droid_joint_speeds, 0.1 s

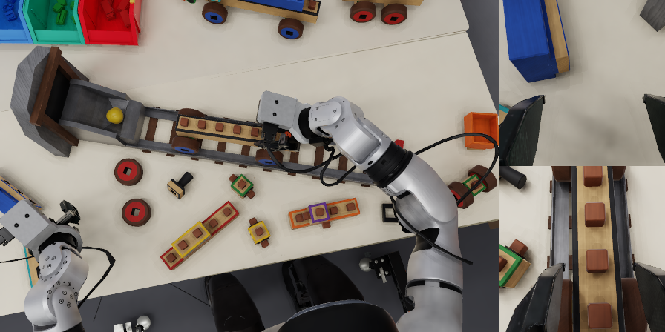R joints -75 -36 47 22 35 46 47, 368 0 94, 23 67 -71, 94 -33 -1, 43. L joints -4 66 19 0 -92 46 38, 286 389 69, 63 38 -67, 54 -84 3, 59. Camera 138 62 822, 23 -4 -97, -17 -98 0

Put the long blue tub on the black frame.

[0.00, 0.00, 0.00, 0.00, 0.00, 0.00, 0.00, 0.47, -0.14, -0.03, -0.07, 0.22, -0.03, 0.00, 0.17, 0.29]
